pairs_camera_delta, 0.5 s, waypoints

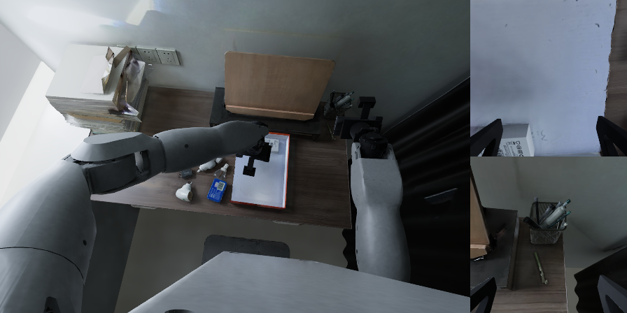R 408 -128 804, 18 -51 84, 98 6 -18, 89. L 71 0 936, 2 34 94, -98 -19 9, 81. Base. Head 5 69. Camera 945, -1 -35 -94

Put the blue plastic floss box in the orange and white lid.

R: position x=+0 y=+0 z=+0 | L: position x=-139 y=+116 z=-39 rotation rx=+0.0 ry=+2.3 rz=+7.5 grip=-1 | base forward=+0 left=+0 turn_left=+0.0 | head pan=+0.0 tilt=+0.1
